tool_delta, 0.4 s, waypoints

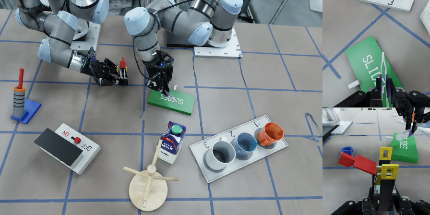R -116 744 579, 87 50 1, 1 0 -100, 36. L 70 687 486, 36 92 -19, -68 12 -73, 15. Camera 772, 7 86 51, 100 -8 0

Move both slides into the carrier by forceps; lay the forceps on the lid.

R500500500501500499464 L518480520496514481485
